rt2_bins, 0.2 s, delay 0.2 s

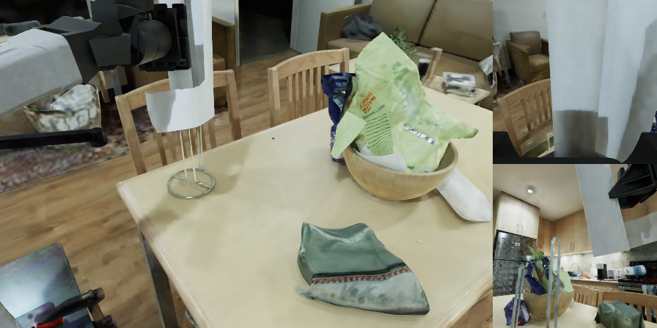R 415 220 381, 70 69 -21, 71 -70 8, 40. Camera 134 -363 603, 49 64 -59, 79 -61 0

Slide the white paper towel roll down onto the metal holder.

0 134 144 127 132 128 126 157
